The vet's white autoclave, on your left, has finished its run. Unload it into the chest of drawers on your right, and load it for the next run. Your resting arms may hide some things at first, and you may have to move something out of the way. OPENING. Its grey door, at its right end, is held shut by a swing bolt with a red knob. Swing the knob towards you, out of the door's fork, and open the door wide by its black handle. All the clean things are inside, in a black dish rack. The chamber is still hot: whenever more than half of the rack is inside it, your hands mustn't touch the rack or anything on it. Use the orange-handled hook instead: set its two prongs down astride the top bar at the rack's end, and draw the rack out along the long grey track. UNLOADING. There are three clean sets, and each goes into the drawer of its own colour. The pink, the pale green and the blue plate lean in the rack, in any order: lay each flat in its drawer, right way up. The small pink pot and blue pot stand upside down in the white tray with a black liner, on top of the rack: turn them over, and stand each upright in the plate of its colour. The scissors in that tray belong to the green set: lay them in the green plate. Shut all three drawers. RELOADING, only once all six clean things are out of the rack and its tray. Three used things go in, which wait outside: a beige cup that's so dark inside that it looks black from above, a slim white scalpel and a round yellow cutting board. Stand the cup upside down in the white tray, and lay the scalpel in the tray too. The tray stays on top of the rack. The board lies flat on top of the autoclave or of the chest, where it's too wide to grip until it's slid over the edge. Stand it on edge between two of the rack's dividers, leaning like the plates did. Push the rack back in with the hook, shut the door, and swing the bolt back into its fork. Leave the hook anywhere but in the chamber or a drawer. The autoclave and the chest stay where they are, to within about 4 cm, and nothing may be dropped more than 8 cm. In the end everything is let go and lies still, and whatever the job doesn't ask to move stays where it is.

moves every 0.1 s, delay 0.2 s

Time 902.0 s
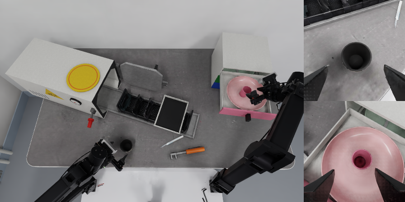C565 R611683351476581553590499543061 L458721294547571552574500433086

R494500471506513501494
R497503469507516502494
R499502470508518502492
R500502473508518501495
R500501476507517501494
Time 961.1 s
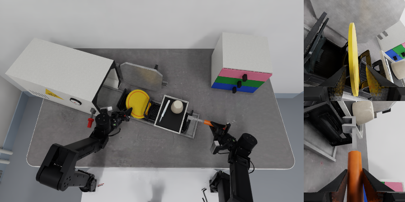C565 R568713324452534581503408540022 L468717346557532575568430479029

R500506501 L491497488
R501504500 L482491478
R501504500 L478488473500501501500
R501504500 L487495482
R501504499 L489490487501502505509
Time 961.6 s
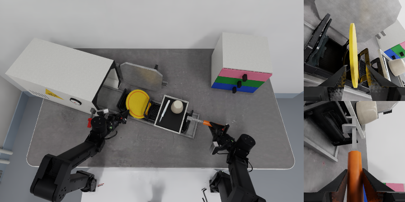C565 R568716325451532581503407538022 L463714340557532576568429479029

R501505499 L485480487503502509509
R500504499 L481473486504502510505
R500504499 L489486490501502507500
R501504499 L490487491501502508509
R501504499 L485479490503502510509
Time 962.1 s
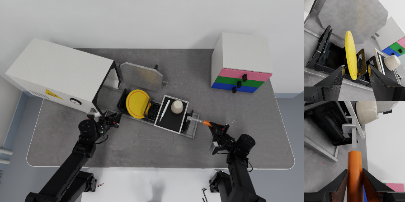C565 R568716325451532581503407537022 L456704334556533576573437474038

R500503499 L482469489505503511505
R500503499 L490482492503503508500
R501503499 L490485490502503508510
R501503500 L484478488503502510510
R500503500 L482469487506503512506
